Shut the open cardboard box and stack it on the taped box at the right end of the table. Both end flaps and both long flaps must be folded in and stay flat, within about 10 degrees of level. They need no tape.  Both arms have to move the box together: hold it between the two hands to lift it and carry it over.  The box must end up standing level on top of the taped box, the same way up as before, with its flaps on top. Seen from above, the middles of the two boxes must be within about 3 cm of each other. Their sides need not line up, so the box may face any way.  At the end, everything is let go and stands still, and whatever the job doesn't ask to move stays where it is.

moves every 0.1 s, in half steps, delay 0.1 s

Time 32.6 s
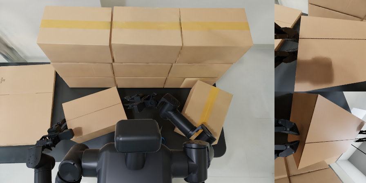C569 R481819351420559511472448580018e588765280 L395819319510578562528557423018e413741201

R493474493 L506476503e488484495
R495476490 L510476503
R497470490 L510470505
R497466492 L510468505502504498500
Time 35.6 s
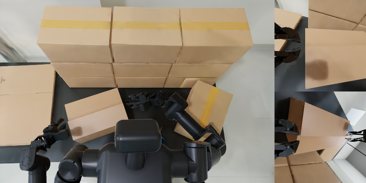C569 R487803347419558510472447580018e597762276 L393811318512577562527558423018e411737199

R476498478
R476496478 L498502498
R476504482
R477512484
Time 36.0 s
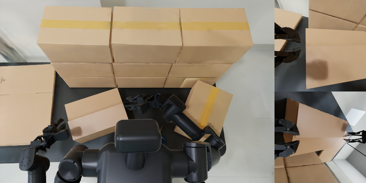C569 R484803343419559510471447580018e596763274 L393811318512577562527558423018e411737199

R477518484
R481516488
R487522491
R492528497
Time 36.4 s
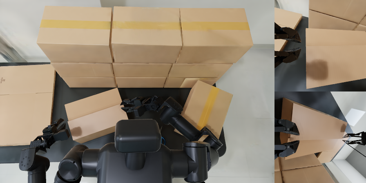C569 R480806341419558509471447580018e594764273 L393811318512577562527558423018e411737199

R494530497
R494526497
R494524497
R500508506
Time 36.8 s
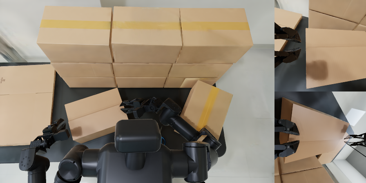C569 R479810340419558510471447580018e593765273 L393811318512577562527558423018e411737199

R507492515
R512482521
R512486521
R509490517
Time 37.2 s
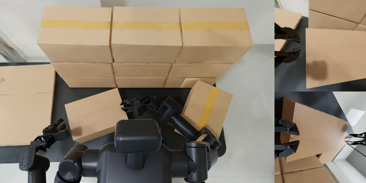C569 R480809342419558509471448580018e593764274 L393811318512577562527558423018e411737199

R511492517e498500502
R514494519
R511496517
R509496513
